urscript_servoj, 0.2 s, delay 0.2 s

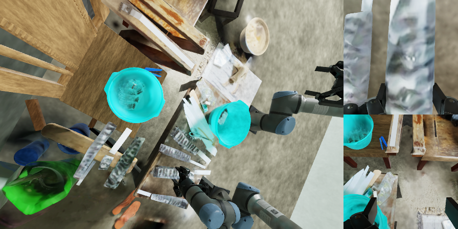R joints -72 -54 -111 -77 81 14, 380 -366 439, 49 -1 -87, 1 -100 2, 88. L joints -85 -97 -127 -46 90 175, 449 214 64, 0 0 -100, -17 99 0, 59. Camera 927 -9 722, -42 -7 -91, -80 -44 40
servoj([-1.2493, -0.9469, -1.9357, -1.3375, 1.4102, 0.2447]) # right
rq_move(0) # right
servoj([-1.4790, -1.6936, -2.2102, -0.8052, 1.5701, 3.0496]) # left
rq_move(83) # left

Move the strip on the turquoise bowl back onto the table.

servoj([-1.3786, -1.7107, -2.2677, -0.7394, 1.5668, 3.1410]) # left
rq_move(202) # left
